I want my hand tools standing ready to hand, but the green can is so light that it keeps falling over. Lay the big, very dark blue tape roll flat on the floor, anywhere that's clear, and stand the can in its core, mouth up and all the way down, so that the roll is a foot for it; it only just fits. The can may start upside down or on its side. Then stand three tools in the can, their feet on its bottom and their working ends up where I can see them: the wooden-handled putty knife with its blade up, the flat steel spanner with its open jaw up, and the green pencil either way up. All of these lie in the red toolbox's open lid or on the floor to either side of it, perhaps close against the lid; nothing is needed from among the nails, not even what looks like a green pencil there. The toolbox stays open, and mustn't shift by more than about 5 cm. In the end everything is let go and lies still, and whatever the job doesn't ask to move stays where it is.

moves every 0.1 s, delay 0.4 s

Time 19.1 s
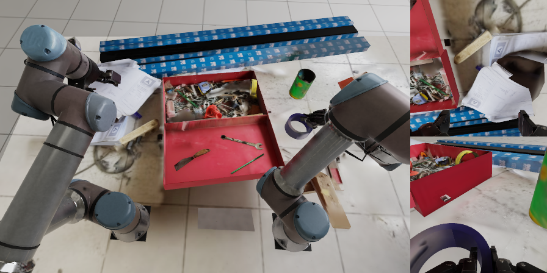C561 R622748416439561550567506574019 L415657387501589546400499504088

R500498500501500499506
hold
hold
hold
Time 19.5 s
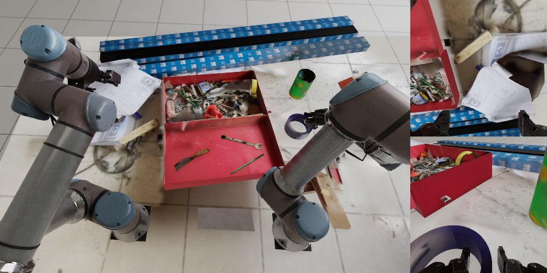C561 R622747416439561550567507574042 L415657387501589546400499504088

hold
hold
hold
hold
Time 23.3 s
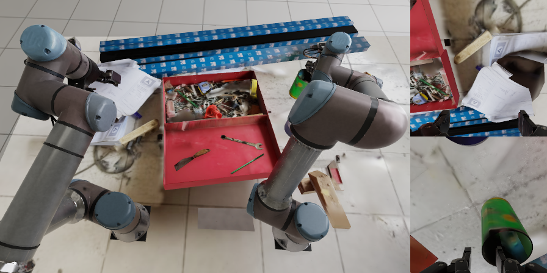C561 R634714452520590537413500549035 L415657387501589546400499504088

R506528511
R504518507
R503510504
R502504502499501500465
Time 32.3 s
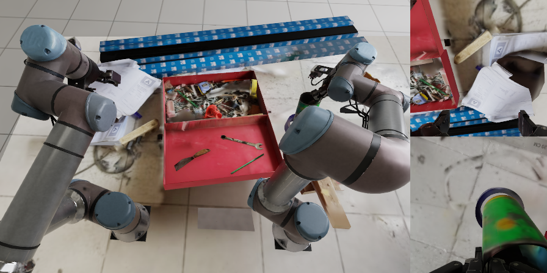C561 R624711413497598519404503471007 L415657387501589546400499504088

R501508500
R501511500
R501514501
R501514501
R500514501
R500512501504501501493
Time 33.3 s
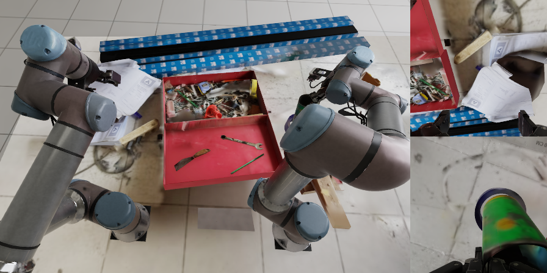C561 R624715413497598519404503471007 L415657387501589546400499504088

R504504489515500504493
R503505490512500503493
R503507492509500502493
R502509494506500501493
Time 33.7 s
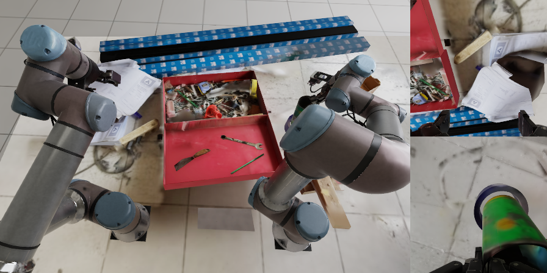C561 R624717413494596527404502472007 L415657387501589546400499504088

R502511496504500501493
R501513498
R501514499
R500515500
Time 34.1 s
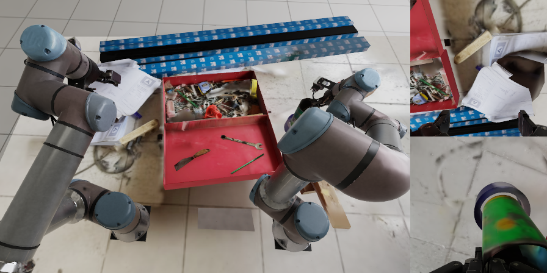C561 R625718410492592537404503472007 L415657387501589546400499504088

R500516500
R500516500
R501516500
R501514500
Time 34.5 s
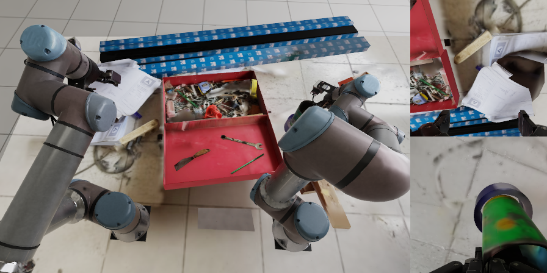C561 R625722409491591540404503472007 L415657387501589546400499504088

R501512500
R500510500
R500508500
R500506501
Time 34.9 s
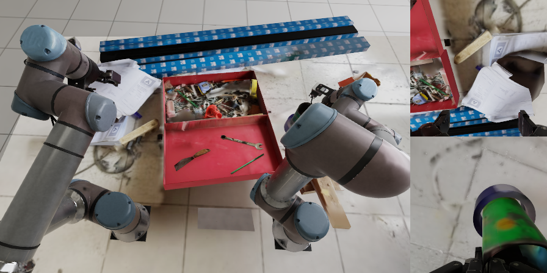C561 R625725409491591540404503472007 L415657387501589546400499504088

R500505501
R500505501
R500505500
R500505500
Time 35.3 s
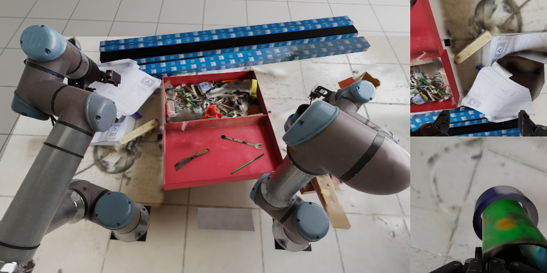C561 R625727409491591540404503472007 L415657387501589546400499504088

R500505500
R499506500
R500500500
hold
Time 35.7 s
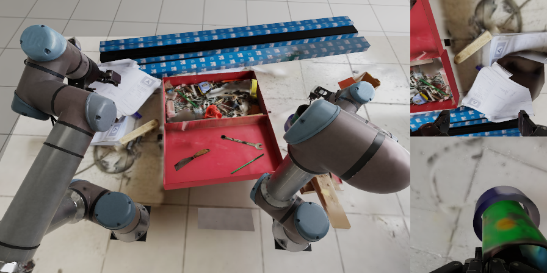C561 R625728409491591540404503472007 L415657387501589546400499504088

R500499499
R500498499
hold
R500498500500500500522
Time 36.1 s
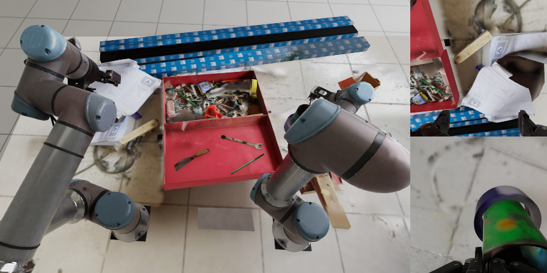C561 R625728410491591541404503472007 L415657387501589546400499504088

R501498500501500499522
R501498501501500499522
R501498501501500499522
R500499500500500500515
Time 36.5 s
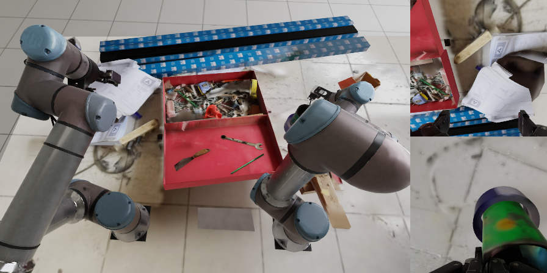C561 R625728409491591540404502472007 L415657387501589546400499504088

hold
hold
hold
hold
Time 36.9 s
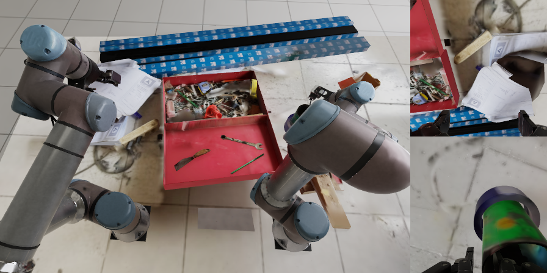C561 R625728410491591541404503472029 L415657387501589546400499504088

hold
hold
R502490497
R502481493
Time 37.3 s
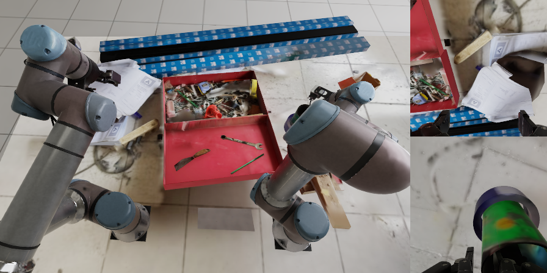C561 R625728409491591540404503472028 L415657387501589546400499504088

R504466487
R504454482
R479459474
R454468467
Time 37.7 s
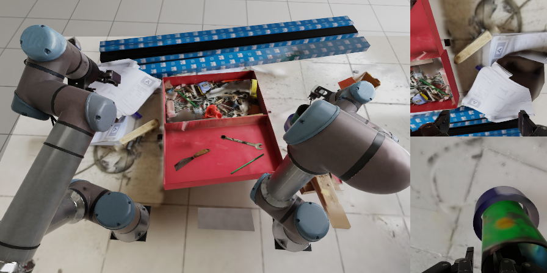C561 R625727409491591540404503472028 L415657387501589546400499504088

R428483462500494495500
R410496459500488491500
R401504457499475483526
R397508457498465476526
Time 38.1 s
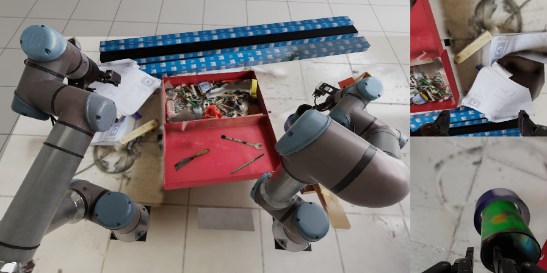C561 R625718405491591540404503472028 L415657387501589546400499504088

R395510457497458472526
R394511457496454470526
R394512457495453471515
R394512456494454472500
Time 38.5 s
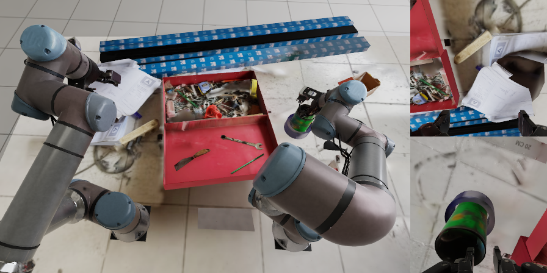C561 R602715395495592539409511460028 L415657387501589546400499504088

R394512456493455473500
R394512456492455474500
R394513457491456474500
R393512458490456475500
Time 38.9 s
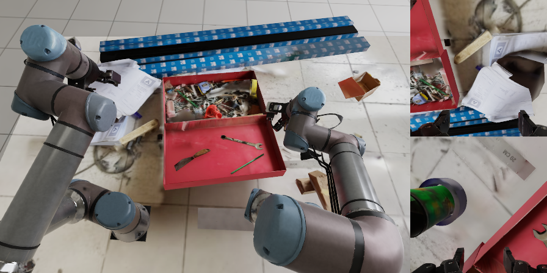C561 R579718387502594535431527432054 L415657387501589546400499504088

R393513458488456475500
R393513457487455476500
R393514457486454476500
R393515457484453476500
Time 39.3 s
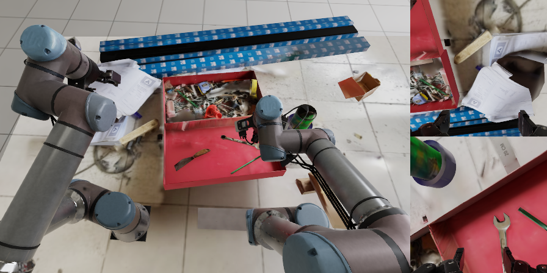C561 R554721377511595530468532411054 L415657387501589546400499504088

R393516457482450475500
R393518457480448475500
R393520457482456479500
R393523457485464483500
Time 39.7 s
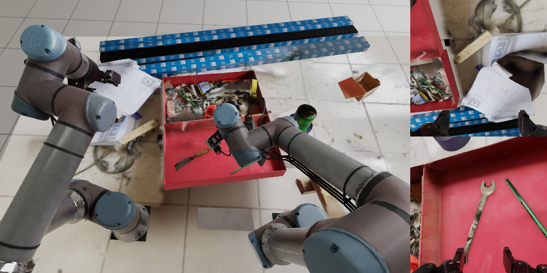C561 R525724367521595525514522404054 L415657387501589546400499504088

R402529461490476489500
R410534464494486493500
R435533474497493496500
R456531482498497498500
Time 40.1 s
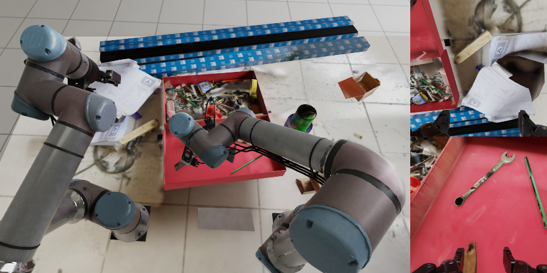C561 R499728357530593520553501415054 L415657387501589546400499504088

R475522489
R487515494
R494509497
R497505498
